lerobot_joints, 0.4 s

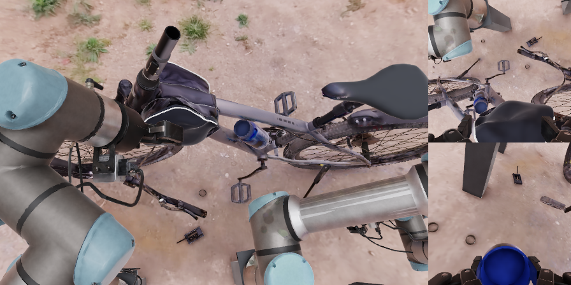R joints -1 -40 111 -121 -86 -22, 144 -594 250, 8 64 -77, 93 24 30, 62. L joints 44 -120 109 -102 -102 -38, 309 27 851, 12 -41 -90, 20 90 -38, 88. Camera 77 -2 1422, 35 -13 -93, -16 -98 8
{"right_j1.pos": -1.3, "right_j2.pos": -40.5, "right_j3.pos": 110.9, "right_j4.pos": -120.9, "right_j5.pos": -86.3, "right_j6.pos": -22.5, "right_grip.pos": 70, "left_j1.pos": 44.5, "left_j2.pos": -120.4, "left_j3.pos": 109.4, "left_j4.pos": -101.9, "left_j5.pos": -101.7, "left_j6.pos": -37.7, "left_grip.pos": 100}

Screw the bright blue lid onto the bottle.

{"right_j1.pos": -1.1, "right_j2.pos": -48.4, "right_j3.pos": 103.8, "right_j4.pos": -79.3, "right_j5.pos": -80.8, "right_j6.pos": -17.3, "right_grip.pos": 24, "left_j1.pos": 35.5, "left_j2.pos": -110.0, "left_j3.pos": 106.7, "left_j4.pos": -110.8, "left_j5.pos": -110.6, "left_j6.pos": -43.8, "left_grip.pos": 100}
